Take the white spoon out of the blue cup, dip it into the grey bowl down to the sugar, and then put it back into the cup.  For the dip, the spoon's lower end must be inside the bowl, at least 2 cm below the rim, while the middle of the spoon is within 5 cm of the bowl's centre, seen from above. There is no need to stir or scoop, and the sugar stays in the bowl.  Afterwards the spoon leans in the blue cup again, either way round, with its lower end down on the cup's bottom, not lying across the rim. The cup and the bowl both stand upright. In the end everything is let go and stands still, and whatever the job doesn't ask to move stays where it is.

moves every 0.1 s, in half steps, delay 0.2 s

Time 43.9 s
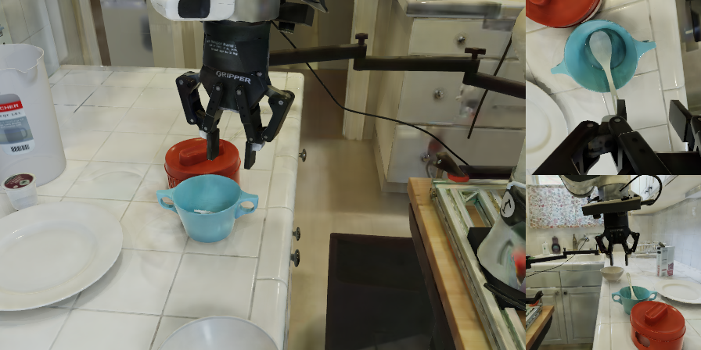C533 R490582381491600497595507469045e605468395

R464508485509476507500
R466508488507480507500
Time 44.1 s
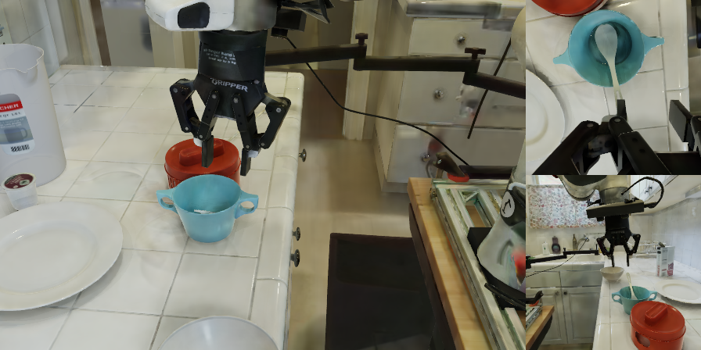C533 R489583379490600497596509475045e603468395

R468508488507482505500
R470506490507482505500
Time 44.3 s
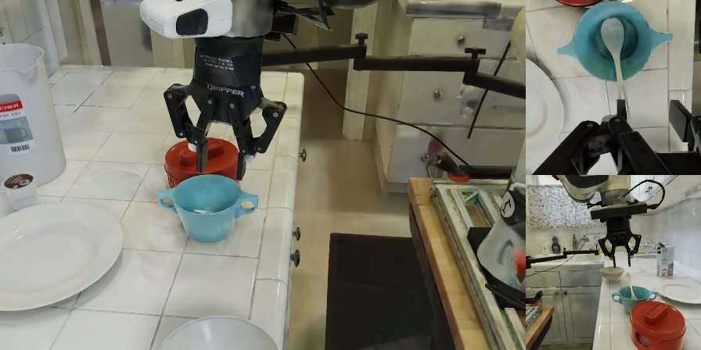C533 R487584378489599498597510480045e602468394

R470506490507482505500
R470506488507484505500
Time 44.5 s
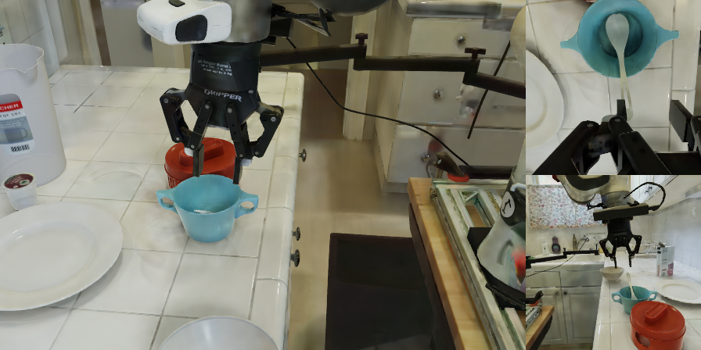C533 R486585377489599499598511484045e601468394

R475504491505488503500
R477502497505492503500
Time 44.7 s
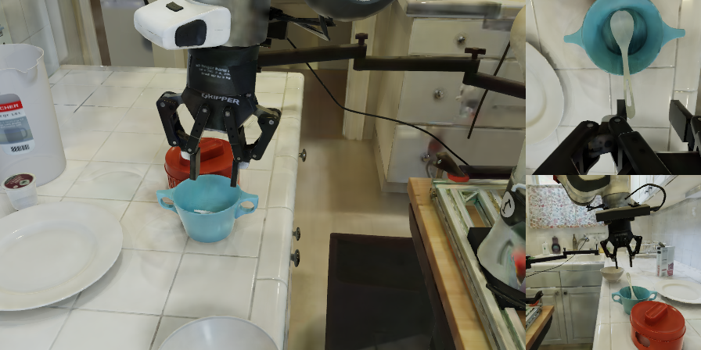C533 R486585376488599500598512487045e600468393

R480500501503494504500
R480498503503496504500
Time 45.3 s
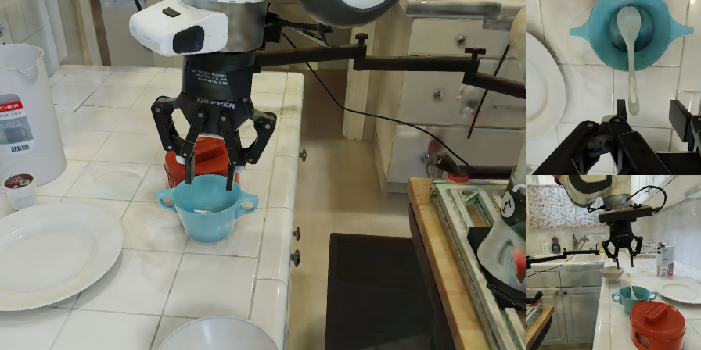C533 R484585375487599500599513490045e598468393

R494500501
hold
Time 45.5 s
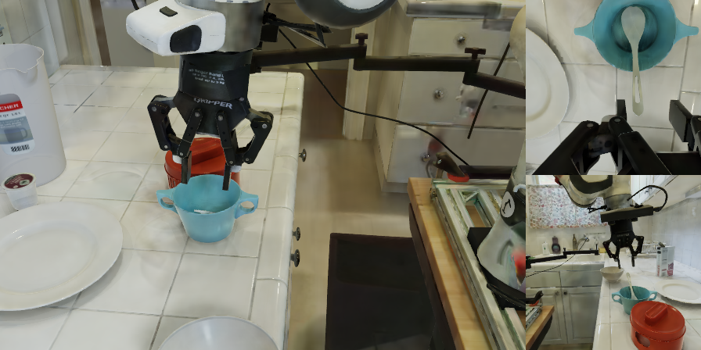C533 R483585375486599501599514491045e598468393

hold
hold
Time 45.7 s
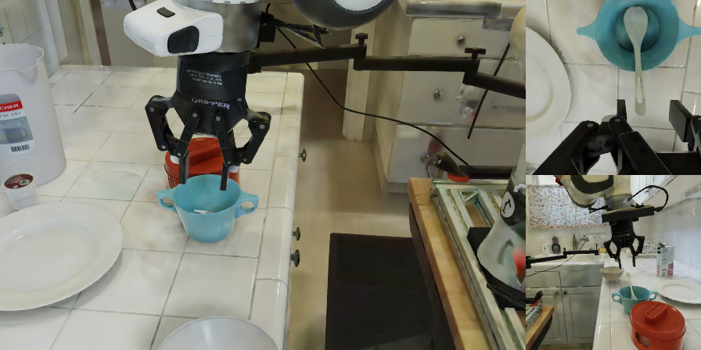C533 R483585375486599501599514491045e597468393

hold
hold
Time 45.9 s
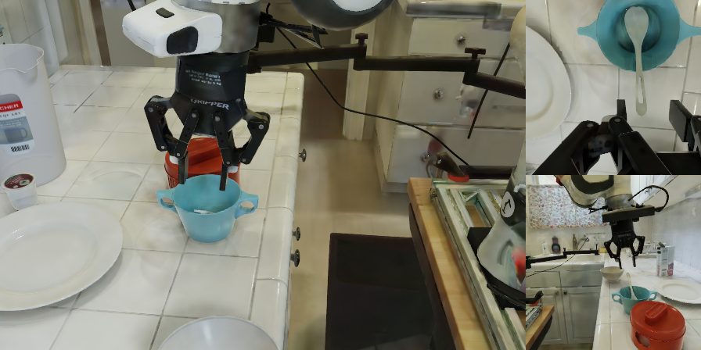C533 R482585375486599501599514491045e597468393

R498520500502498498490
R496538501504498497490
R496540501504498497493
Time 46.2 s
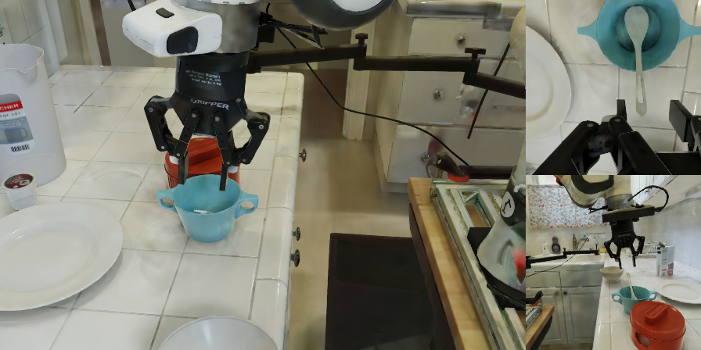C533 R483586375486599501599514491042e597468392

R496546499
R496544499504500497500
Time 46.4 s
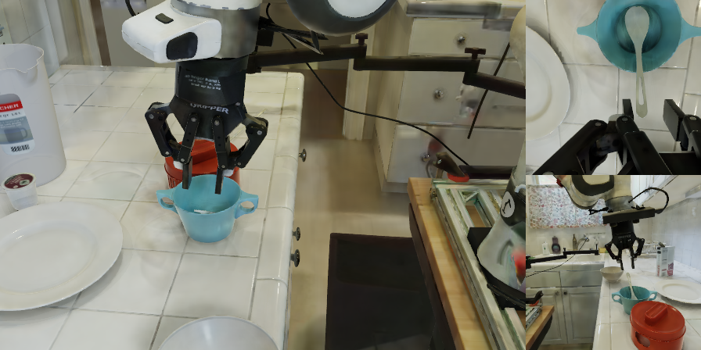C533 R482588375487599502599513492035e595468392

R496538499
R498534498
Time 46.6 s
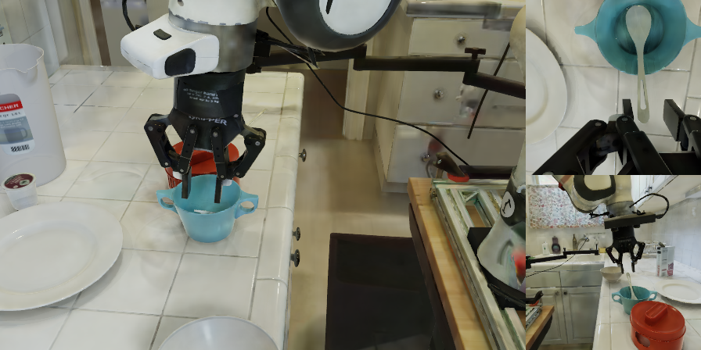C533 R482592375488599502599513493035e592469391

R498528498
R498520500
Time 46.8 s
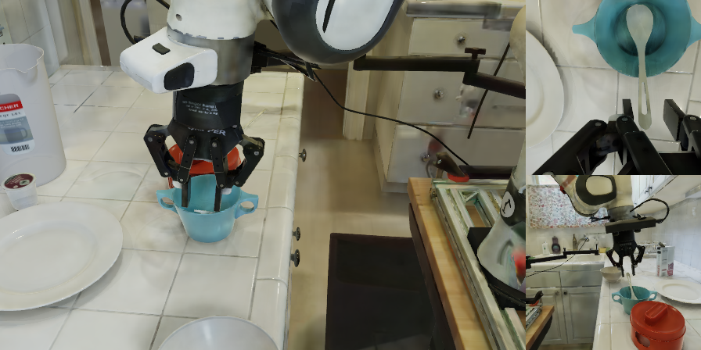C533 R481594375488599503599512494035e590469390

R498518500
R498518498
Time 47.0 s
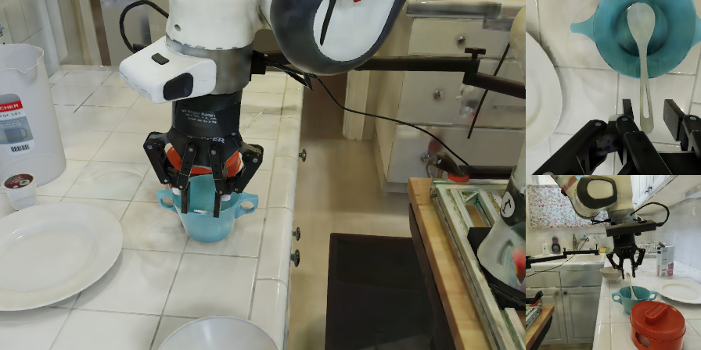C533 R481596375488599503599512494035e589469390

R500520498
R500516498
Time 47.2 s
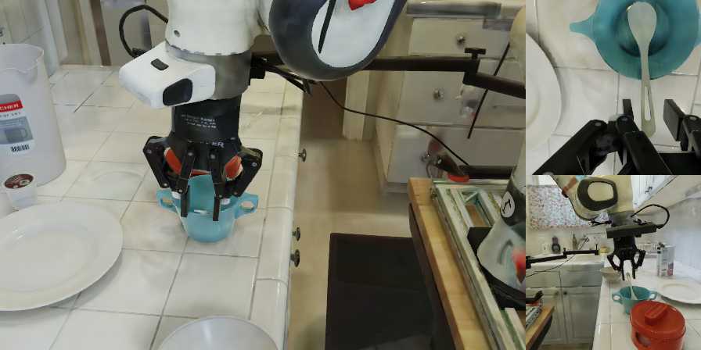C533 R481597375488599503599512494035e588469390

R502510500
R502506500
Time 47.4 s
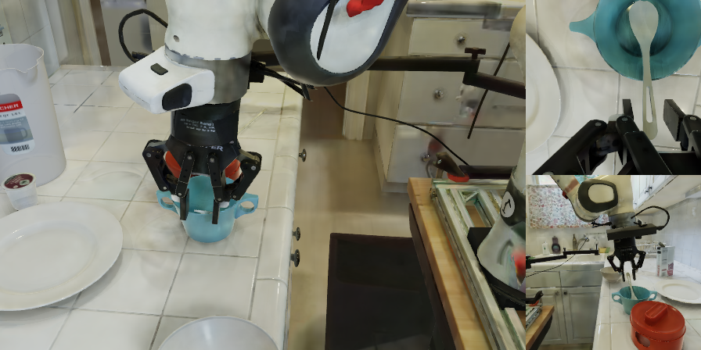C533 R481598374488599503599512494035e587470389

hold
hold
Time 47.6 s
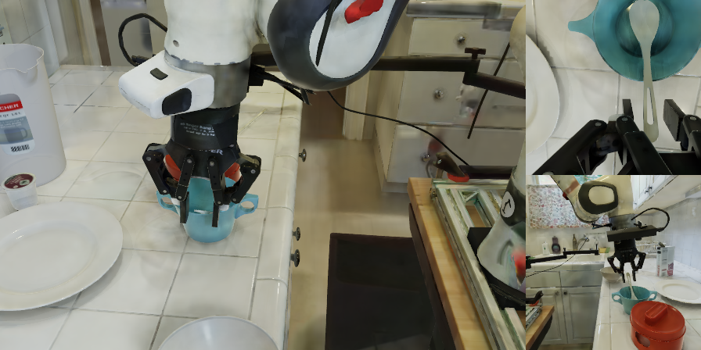C533 R481599374488599503599512494035e586470389

hold
R502502500500504500465
R502502500500502500465
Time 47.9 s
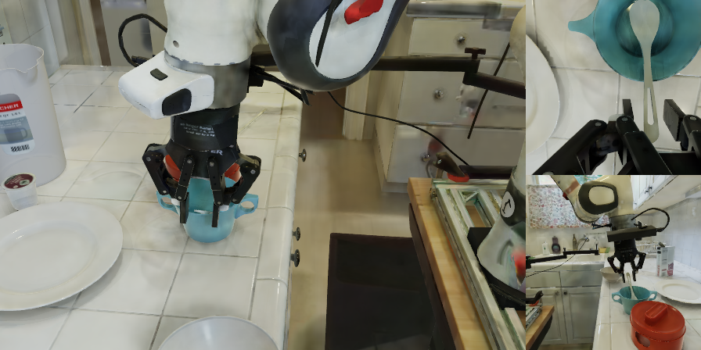C533 R481599374488599503599512494033e586470389

R502502500500502500469
R502500502500500500479
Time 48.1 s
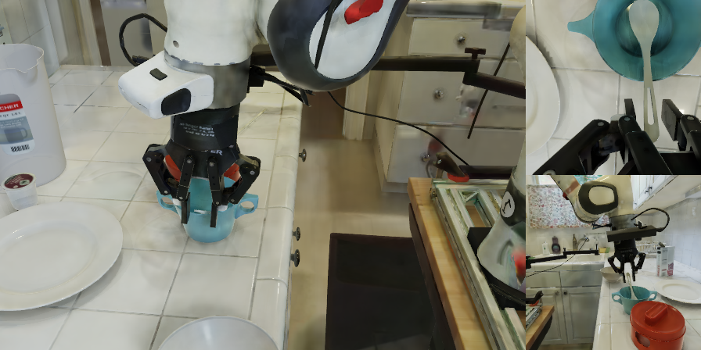C533 R481599374488599503599512493021e586470389

R502500502500500500489
R502500502500500500489
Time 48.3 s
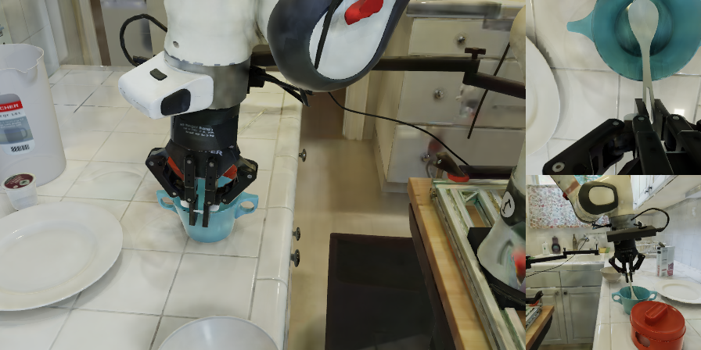C533 R481599374488599503599512493012e586470389

R502500500500500500489
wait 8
R503486495
R503470492
R506444485498500502490
R507420479497500506490
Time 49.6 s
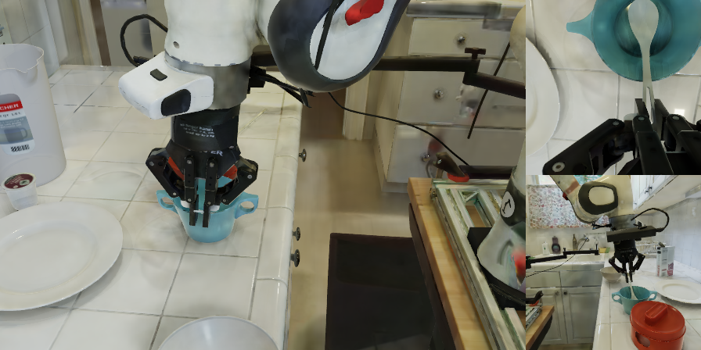C533 R481599374488599503599512493011e587470389

R514396472494500513490
R524382467490500517490
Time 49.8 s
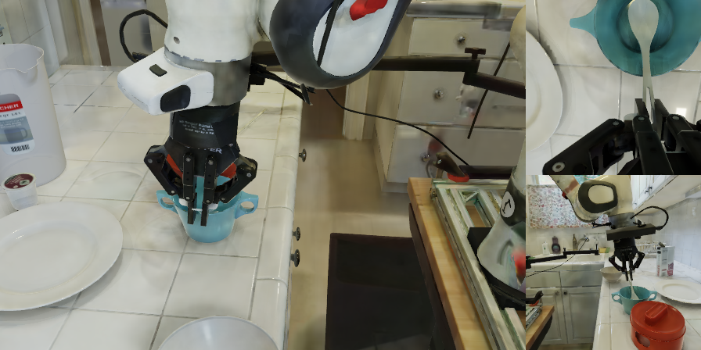C533 R480595373486599503599514493011e589469390

R536384453483498524490
R549392441476498530490
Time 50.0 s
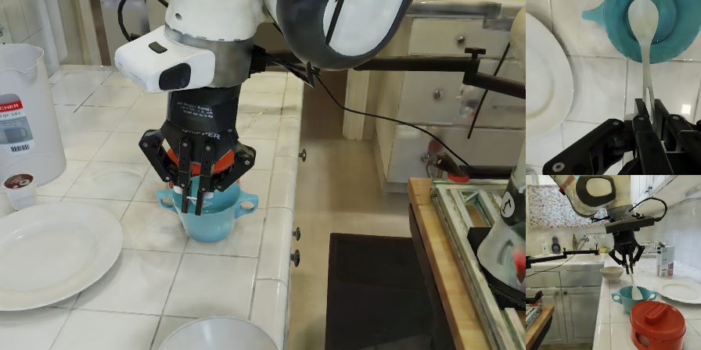C533 R479588370480598501598520492011e594469391

R552414424470498532490
R553436414466498533490
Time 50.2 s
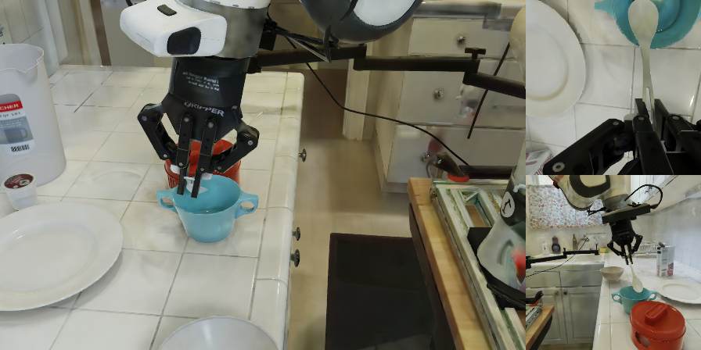C533 R480580367473596497596526492011e602468393

R545460431471498524490
R540474426471500522490
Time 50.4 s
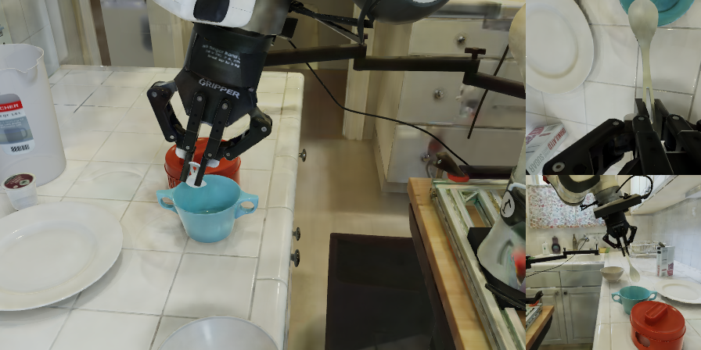C533 R483573359463592488593536490011e611469397

R532480421470500520490
R528484422472500518490
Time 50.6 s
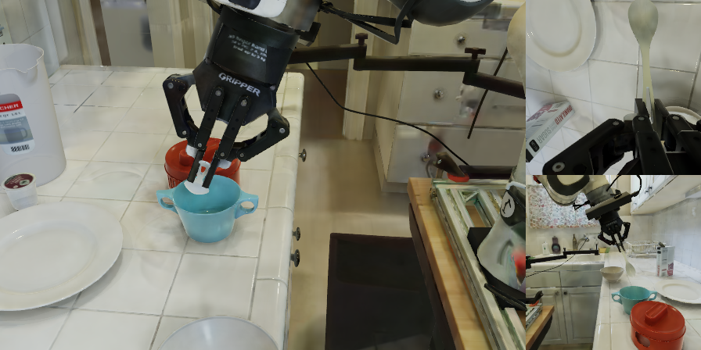C533 R485572356459590484591540489011e614469398

R527488416472500516490
R526488412472500514490
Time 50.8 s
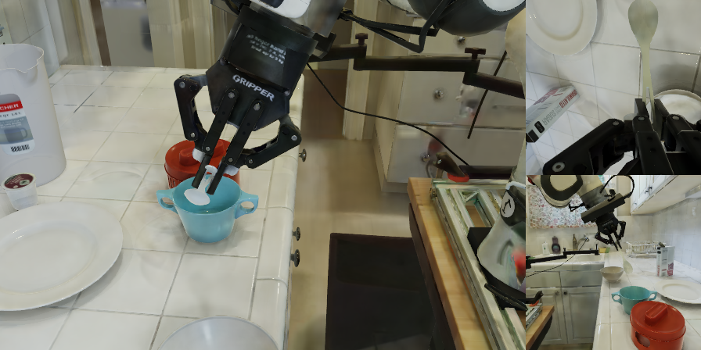C533 R487570348453585477588545485011e616470400

R526490408472500514490
R530492407473502510490
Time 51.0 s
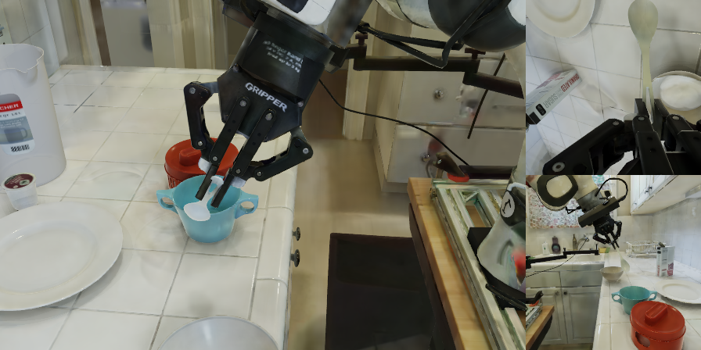C533 R488570343450582473587547483011e616470401

R530494409477502507490
R528496411478502505490
